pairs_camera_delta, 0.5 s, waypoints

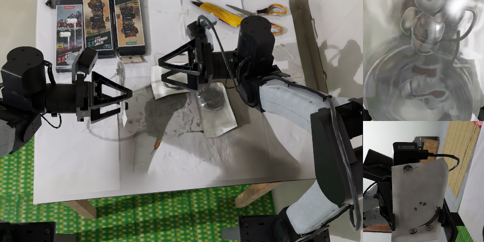R -30 -104 724, -100 8 -2, -1 18 98, 97. L -116 -42 706, 96 0 26, 26 -27 -93, 71. Camera 849, 8 -31 -95

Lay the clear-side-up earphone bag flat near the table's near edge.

R: position x=+19 y=+5 z=+33 rotation rx=+17.3 ry=+9.4 rz=-18.1 grip=+1 | L: position x=-70 y=+56 z=+23 rotation rx=-6.1 ry=-38.1 rz=+11.0 grip=-5
